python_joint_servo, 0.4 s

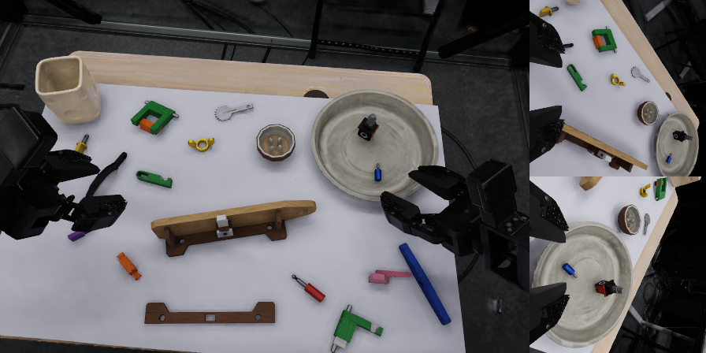R joints 6 -47 0 -134 -38 52 14, 453 -186 95, 65 51 -57, 65 -76 5, 52. L joints 53 82 63 -139 81 58 -4, 385 273 180, 49 -36 -79, -69 -72 -10, 50. Camera 155 21 759, 41 3 -91, 7 -100 0
right.servo_j([0.112, -0.815, -0.004, -2.330, -0.660, 0.899, 0.242])
right.gripper.move(0.052)
left.servo_j([0.928, 1.426, 1.098, -2.431, 1.420, 1.018, -0.078])
left.gripper.move(0.050)

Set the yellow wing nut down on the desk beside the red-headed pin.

right.servo_j([-0.100, -0.845, 0.134, -2.203, -0.643, 0.932, 0.344])
right.gripper.move(0.051)
left.servo_j([0.951, 1.557, 1.063, -2.355, 1.399, 0.977, -0.108])
